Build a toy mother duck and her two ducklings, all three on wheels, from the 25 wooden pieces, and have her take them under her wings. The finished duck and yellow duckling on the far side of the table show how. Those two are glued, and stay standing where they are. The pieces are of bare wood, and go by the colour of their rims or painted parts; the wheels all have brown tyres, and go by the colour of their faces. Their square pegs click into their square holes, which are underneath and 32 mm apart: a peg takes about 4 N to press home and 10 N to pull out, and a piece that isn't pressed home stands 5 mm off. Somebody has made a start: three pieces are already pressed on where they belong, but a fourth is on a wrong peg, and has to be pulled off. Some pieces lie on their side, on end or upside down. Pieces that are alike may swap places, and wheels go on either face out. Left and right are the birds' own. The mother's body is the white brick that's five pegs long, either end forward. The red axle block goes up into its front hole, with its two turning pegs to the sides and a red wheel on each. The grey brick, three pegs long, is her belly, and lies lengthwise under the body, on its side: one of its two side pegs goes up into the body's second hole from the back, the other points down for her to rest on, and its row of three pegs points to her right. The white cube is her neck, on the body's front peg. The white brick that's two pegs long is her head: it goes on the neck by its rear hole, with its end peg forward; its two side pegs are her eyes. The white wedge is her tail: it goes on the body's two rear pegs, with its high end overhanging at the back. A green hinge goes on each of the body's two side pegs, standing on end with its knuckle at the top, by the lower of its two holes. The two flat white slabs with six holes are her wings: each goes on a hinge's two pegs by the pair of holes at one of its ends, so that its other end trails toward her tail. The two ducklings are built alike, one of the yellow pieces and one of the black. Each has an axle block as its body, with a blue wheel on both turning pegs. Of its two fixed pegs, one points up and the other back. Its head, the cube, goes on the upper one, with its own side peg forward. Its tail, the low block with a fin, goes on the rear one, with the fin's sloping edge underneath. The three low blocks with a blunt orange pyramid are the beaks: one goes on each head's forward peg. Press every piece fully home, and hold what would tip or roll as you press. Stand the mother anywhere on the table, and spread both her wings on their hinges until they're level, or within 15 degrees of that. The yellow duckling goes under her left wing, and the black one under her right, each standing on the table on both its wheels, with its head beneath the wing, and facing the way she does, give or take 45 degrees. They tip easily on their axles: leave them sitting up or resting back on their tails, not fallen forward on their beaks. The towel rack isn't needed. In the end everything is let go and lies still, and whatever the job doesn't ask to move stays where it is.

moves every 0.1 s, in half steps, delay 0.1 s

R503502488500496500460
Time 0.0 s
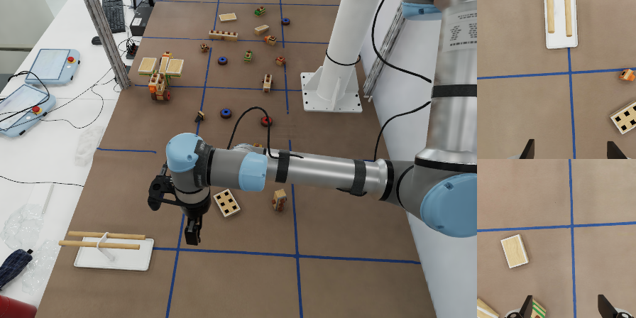C555 R494703725502600492508508599087 L472695329499600494512506599087

R507504476500494502460
R515510437498484504460
R523516403496476506490
R533522362494466510473
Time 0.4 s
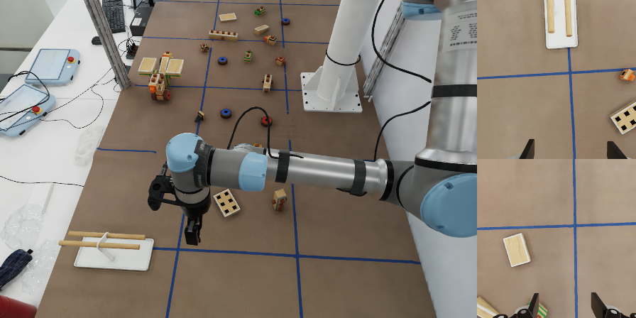C555 R495703722502600492505508600065 L472695329499600494512506599087

R540526332493460512488
R547530310493454512500
R550530299493452514500
R552532293493450514500
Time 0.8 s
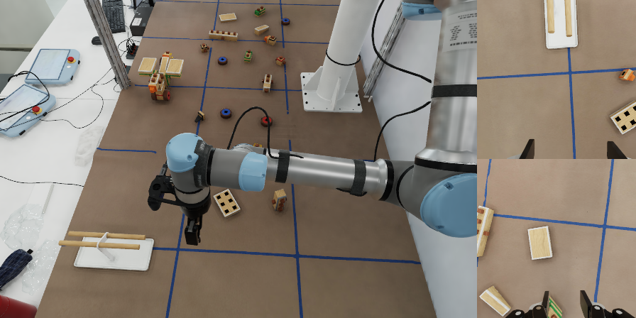C555 R499706704499599489489511599045 L472695329499600494512506599087

R554532291493450514500
R554532289491450514500
R554532287491448514500
R554532287491448514500
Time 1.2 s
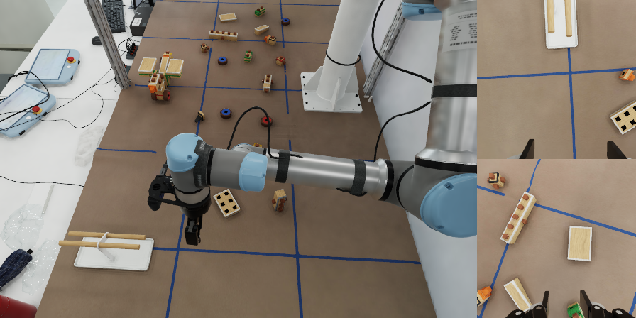C555 R505711679495599486468512594045 L472695329499600494512506599087

R554532287491448514500
R554532287491448514500
R554532287491450514500
R554532285491450514500
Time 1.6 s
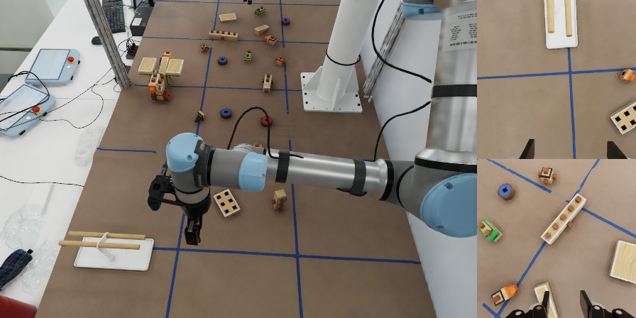C555 R511715654493598481448513584045 L472695329499600494512506599087

R554530285491450516500
R554530285491448516500
R554530285491448516500
R554530287493448514500
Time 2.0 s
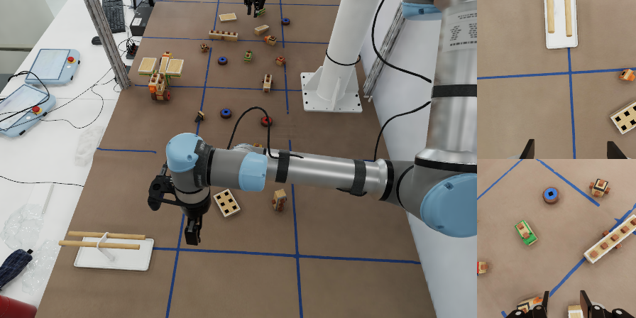C555 R517719628491597476431511571045 L472695329499600494512506599087

R556532287493448514500
R556532287493448514500
R556532287493448514500
R556532287491448514500
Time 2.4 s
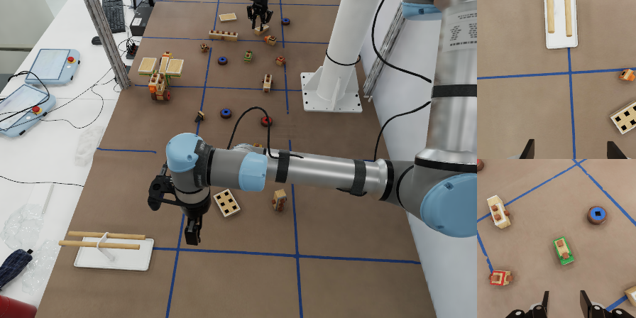C555 R523723603491595471416509554045 L472695329499600494512506599087

R554534289493450514500
R552536293493450514500
R550538299493452514500
R543542320493458512500
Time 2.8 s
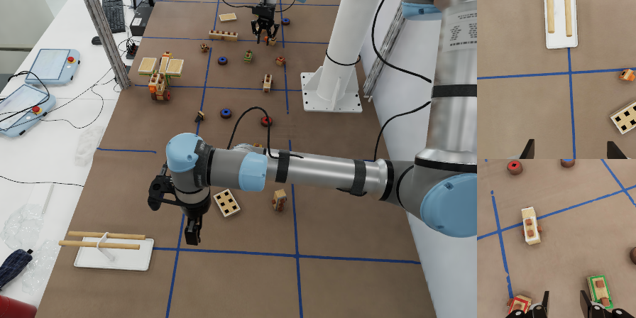C555 R529727578492594466406505535045 L472695329499600494512506599087

R538546340494464510500
R528550378496474508500
R518550409496482504500
R511542439498490502500
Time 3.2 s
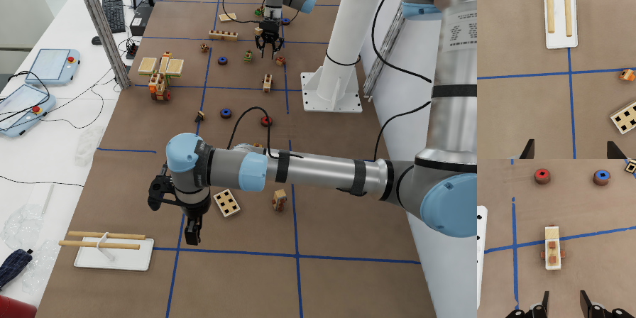C555 R534732558493593463402501520045 L472695329499600494512506599087

R506534462498494502500
R503522478
R501514488
R502508494
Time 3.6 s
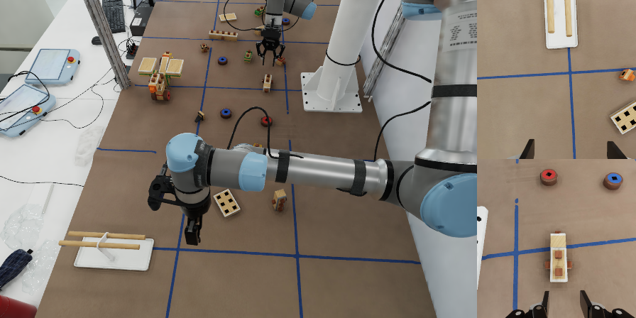C555 R535737553494592462401500517045 L472695329499600494512506599087

R500504496
hold
hold
hold
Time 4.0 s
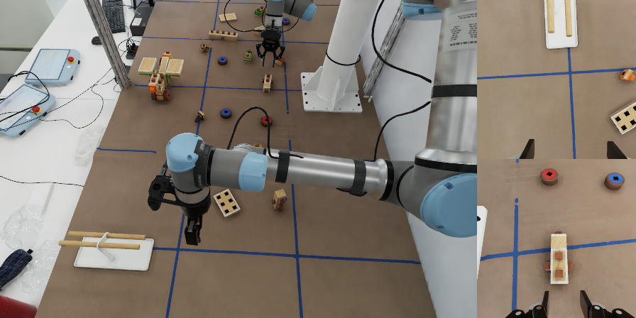C555 R535737552494592462401500516045 L472695329499600494512506599087

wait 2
R504504496
R510510490
R509518486502500498500
R509524484
R505536480
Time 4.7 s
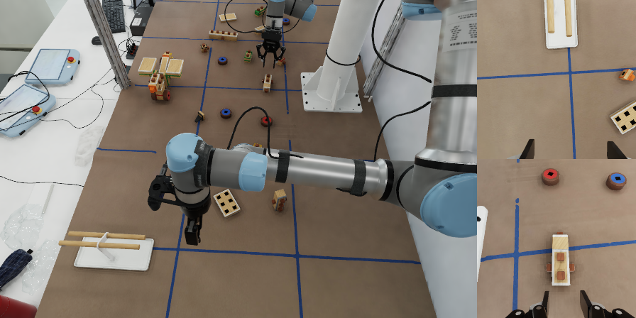C555 R536739551494592462401500516045 L472695329499600494512506599087

R501546480
R499552478
R497556476
R497552478
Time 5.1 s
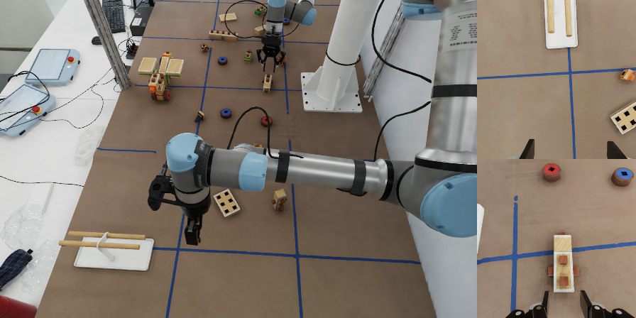C555 R536743549494593463401501516045 L472695329499600494512506599087

R497548480
R497538484
R497530488
R500522492
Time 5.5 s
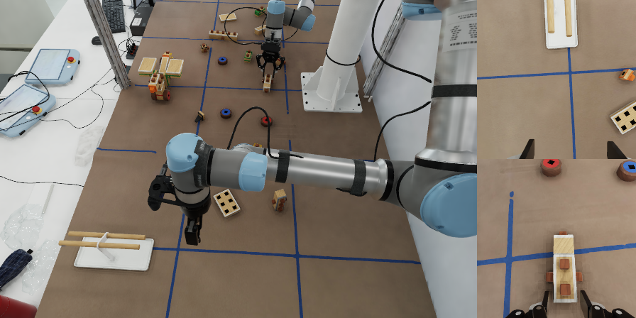C555 R535749546495593463401501516045 L472695329499600494512506599087

R500514494
R500508496
R500506498
R500502500500502500460
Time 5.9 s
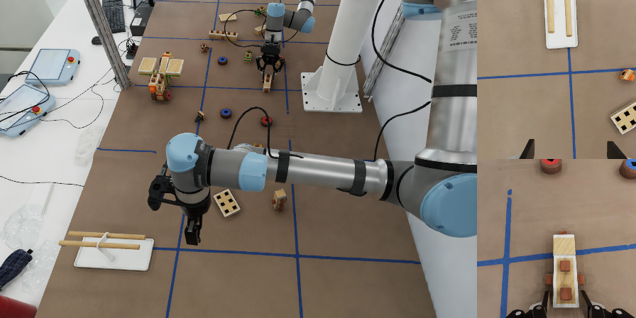C555 R535751546495593463401501516045 L472695329499600494512506599087

R500502500500502500460
R500500500500502500460
hold
R500500500500500500468
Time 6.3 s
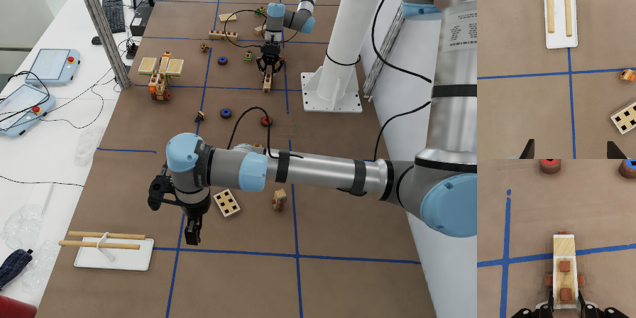C555 R535751545494593463401501517032 L472695329499600494512506599087

R500500502500500500468
R500494502500500500468 L503500514502504502460
R500490502 L505500526506508504460
R500472500 L513502565512520509460
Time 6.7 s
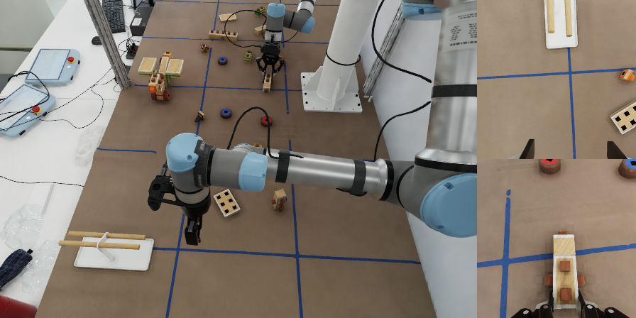C555 R535751546494593463401501517032 L472695330498600495512505599087

R498454498 L521504601521530515490
R489428487496500502490 L529506643529542523473
R479408475492500504490 L537506674535550526488
R459394448482500507490 L544506698540556530500
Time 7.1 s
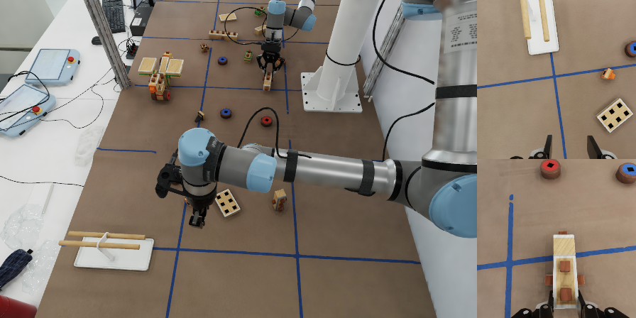C555 R535745545494592462401500517032 L474695343491600505525498597047

R442386423476500509490 L548504710542560530500
R425384396467500512490 L551504716544562532500
R412386376461502514490 L553502720546564532500
R403390365459502514490 L555502720546564532500
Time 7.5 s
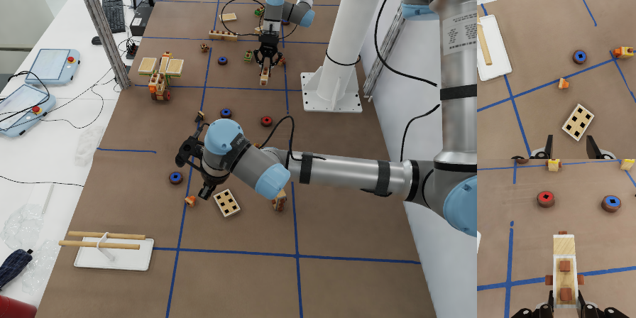C555 R528732535490587453401498517032 L479696368482595525549487586045

R399396361457502516490 L555504720546566532500
R408408372461502514490 L557504718546564532500
R416418386465502514490 L557504718546564532500
R434438413472502509490 L555504718546564532500
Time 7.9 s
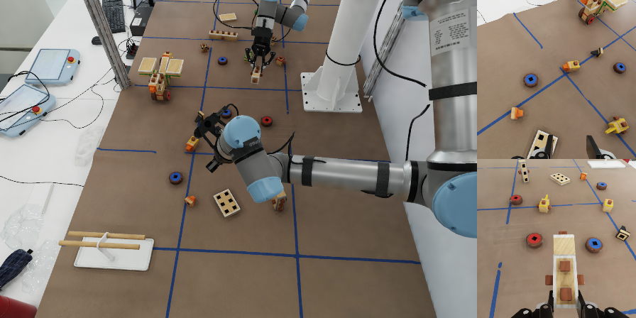C555 R518722520485579440402496519032 L484697391479587545570481569045

R451452434478502507490 L555504718546564532500
R466468460486500505490 L555504718546564532500
R479480477492500504490 L555504718546564532500
R487488489 L555504718546564532500
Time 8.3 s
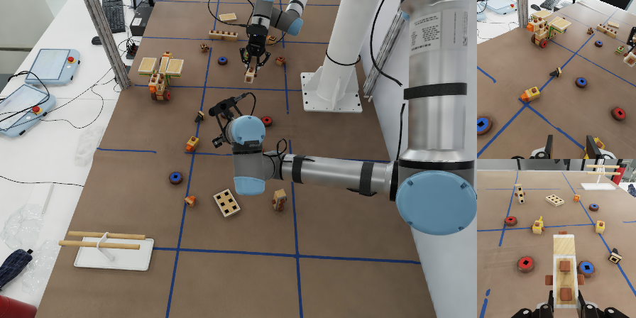C555 R512716512482572433402494520032 L490697417483574565588481544045

R492494494 L555504718546564534500
R494496496 L555504718546564534500
R494496498 L555504718544564534500
R496498500 L552504710542560532500
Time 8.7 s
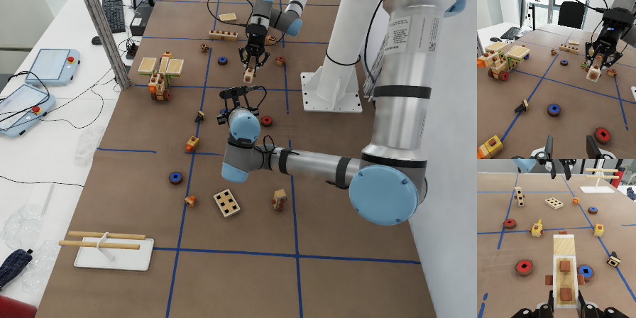C555 R511715511482571432402494520032 L497698444494559581598489516045

R496498500 L550506702540556530500
L545510682535548524500
L540512662529540521500
L530514631521528515500
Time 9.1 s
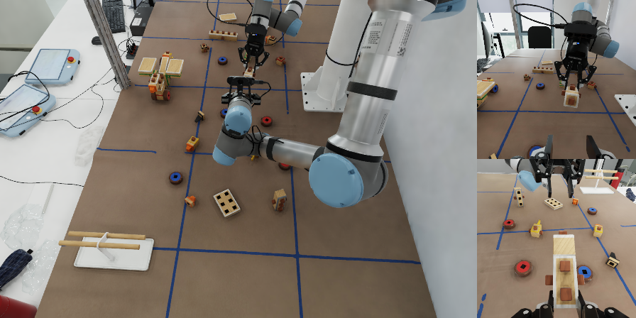C555 R511715511482571432402493520032 L502699468508545589600501491045

L523516603514520509500
L515514571508512506500
L510512550504506504500
L507508530
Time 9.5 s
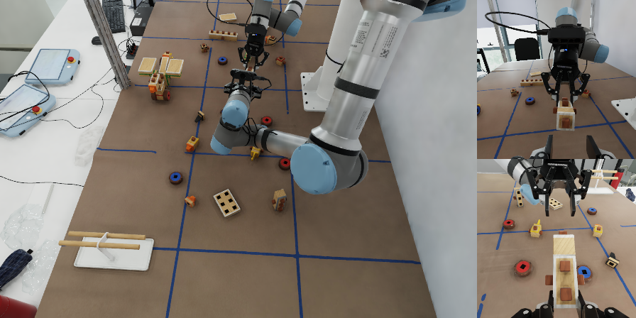C555 R510715511481571432402493520032 L505701481515539591598506482045

L505506518
L502504510
L500502506
hold
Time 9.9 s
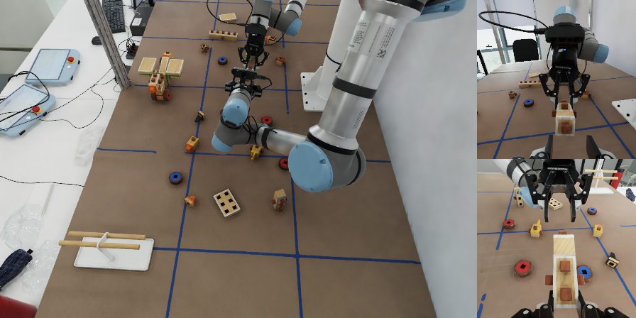C555 R510715511482571432402493520032 L506701484515539591598507481045

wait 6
L500502508
L501504518502502500500
L502510536
L504516550
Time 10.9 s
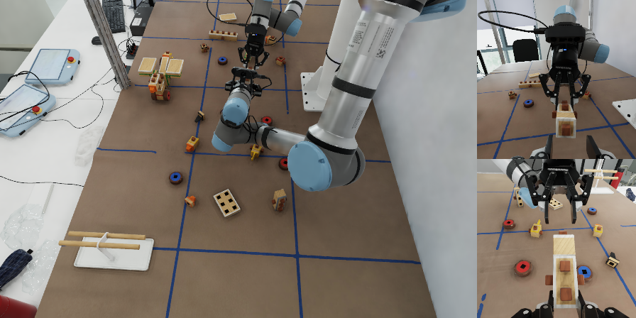C555 R511715511482571432402493520032 L506702485515538591598507481045

L507520560
L509524564
L509524560
L509522554
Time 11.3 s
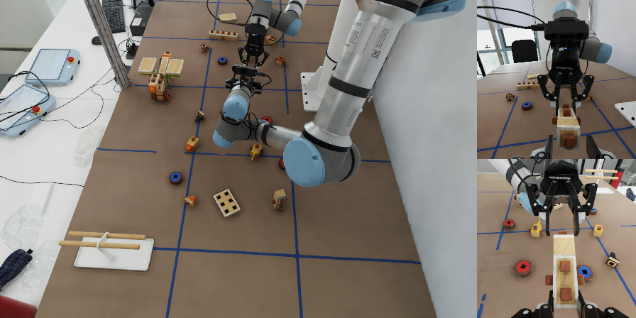C555 R511715511482571432402493520032 L507704492516538591598508480045

L506518542
L506514534
L503508524
L503506516
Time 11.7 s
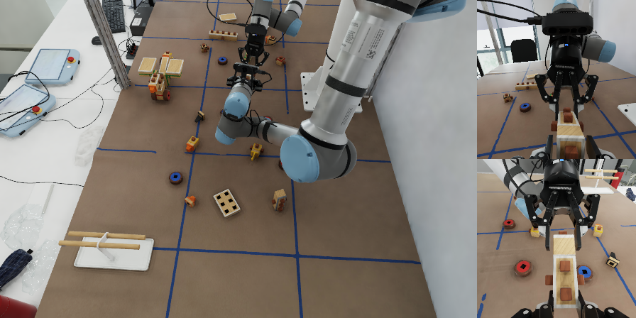C555 R511715511482571432402493520032 L508706498516538591598508480045

L502504510
L500502504
L500500502500500500460
L500500500500500500460
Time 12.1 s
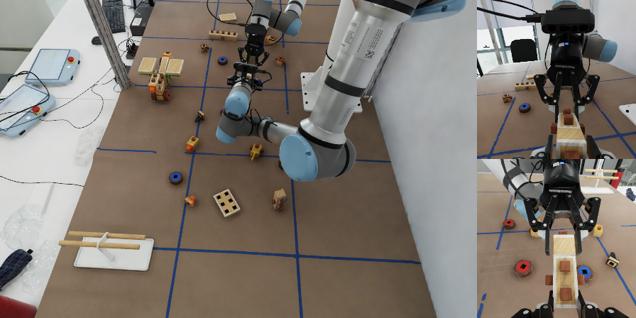C555 R511715511482571432402493520032 L508707499516538591598508480045

L500500500500500500460
hold
L500500500500500502468
L500500500500500502468
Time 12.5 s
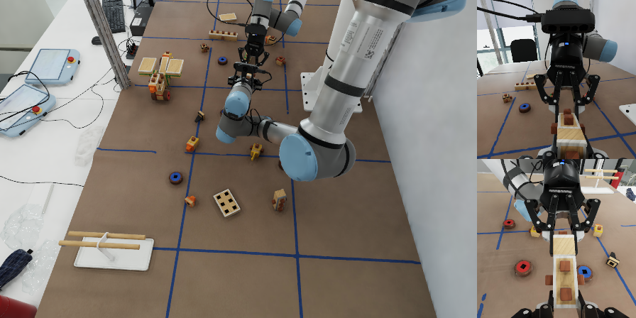C555 R511715511482571432402493520032 L508707499516538591598508480032

L500498498500500500468
L500498496
L500498494
L500496494
L500496492
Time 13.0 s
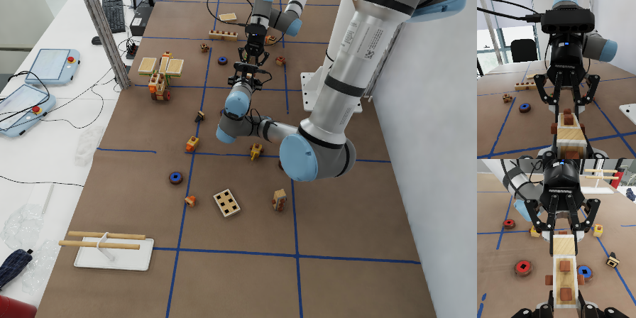C555 R511715511482571432402493520032 L508707499516538591598508480032

L500496492
L498496490
L498496490
L497496488
L497496486
L497494486
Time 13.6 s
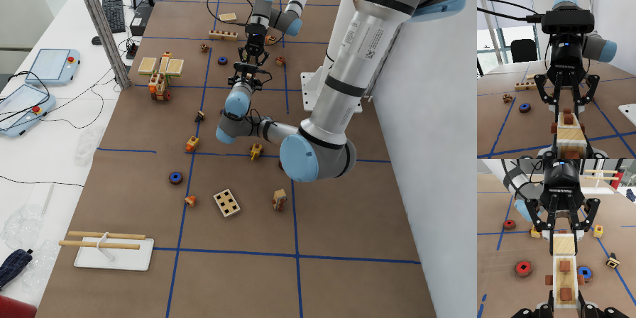C555 R511715510482571432402493520032 L508706498516538591598508480032

L497494488
L497494488
L497494488
L497494488
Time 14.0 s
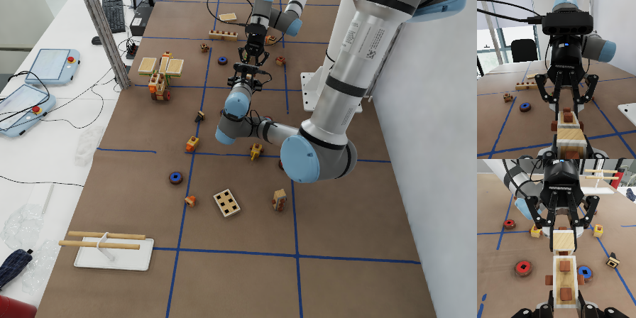C555 R511715510482571432402493520032 L508706497516538591598507480032

L497494488
L498494490
L498494490
L498494490
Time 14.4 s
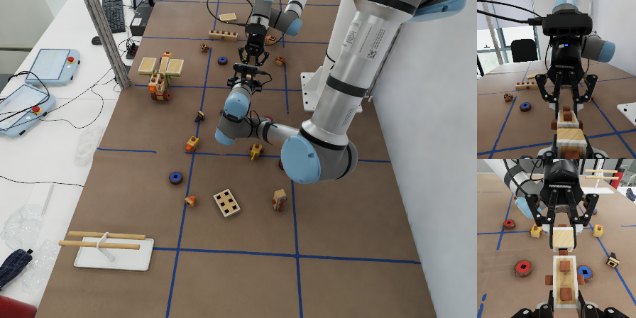C555 R511715510482571432402493520032 L507706495516538591598507480032

L498494490
L498494490
L498494490
L498494490
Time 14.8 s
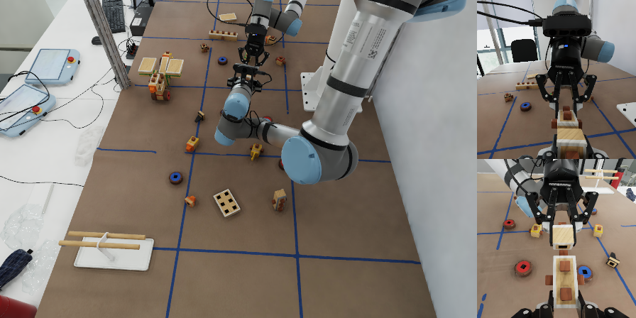C555 R511715511482571432402493520032 L507705495516538591598507480032

L498494490
L498496492
L498496494
L498498496
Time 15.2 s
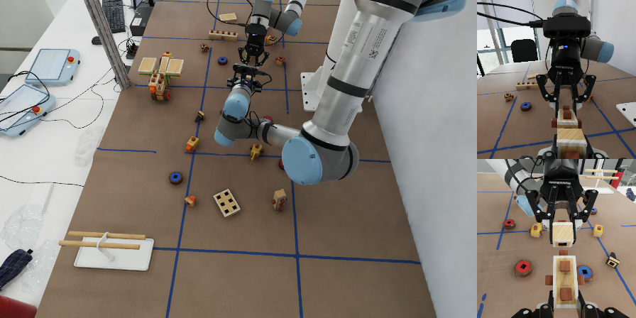C555 R511715511482571432402493520032 L507705494516538591598507480031

L498498496
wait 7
R510506506502500498490 L500500498
R519514513506498498490 L500498496
R544534534514494493490 L497494488
R568552549522492491490 L497490478
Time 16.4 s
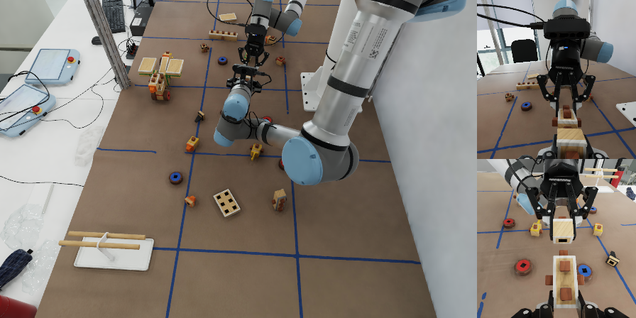C555 R511716512482572433402494519032 L507705493516538591598507480031

R600576571529488489490 L495486472
R620592586537486486490 L495484470
R629600594539484486490 L497486474
R631602596541484486490 L497488478
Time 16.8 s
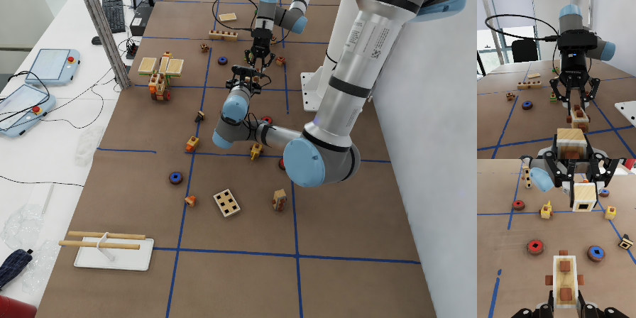C555 R521724519487579441401496515032 L506703490516538591598507480031

R618594586537486486490 L499490486
R606586577533488488490 L500494492
R585576562528490491490 L500496496
R571570551522492491490
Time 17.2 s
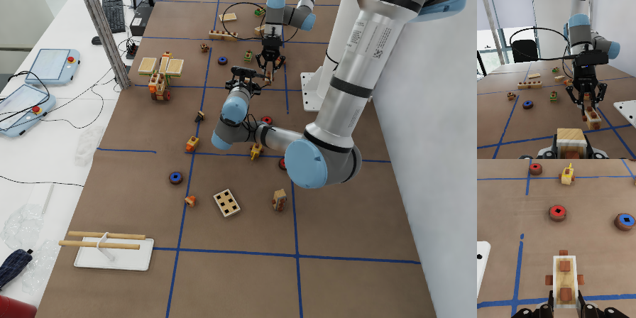C555 R535735530495588453400499509032 L506703488516538591598507480031

R552558536516494493490
R535550524510496496490
R523540515506496498490
R514530509
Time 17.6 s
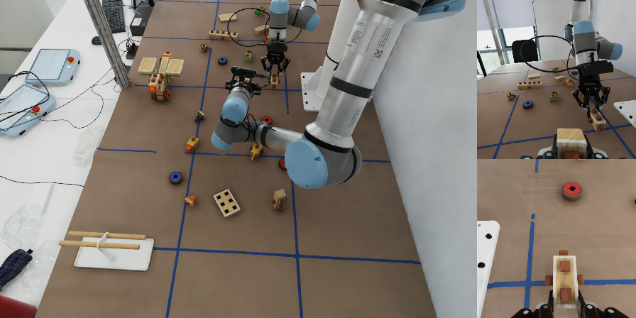C555 R542743535499592460400502506032 L506702487516538591598507480031

R510520504
R506512502
R506506500
R504504500
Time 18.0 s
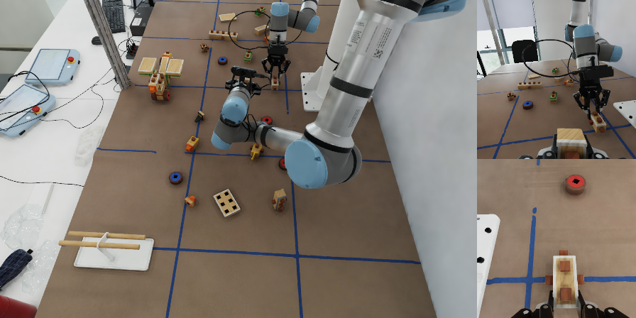C555 R542745536499592461400502505032 L506702487516538591598508480031

R504502500
R504502500
hold
hold
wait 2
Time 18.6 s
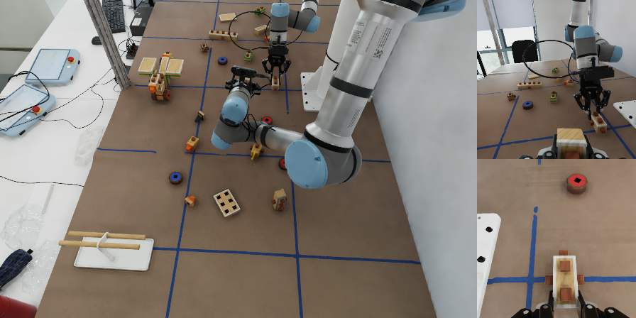C555 R543746536500592461400502505032 L506702487516538591598508480031

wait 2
R498504498
R498508498
R498516498
R498520498
R498520498
R498520498
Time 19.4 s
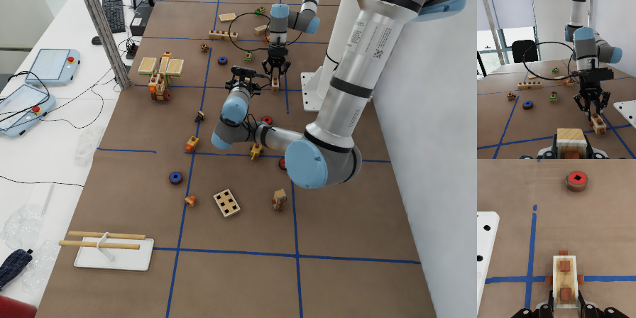C555 R543747536500592461400502505032 L506702487516538591598508480031

R500518498
R500514498
R500510498
R500508496
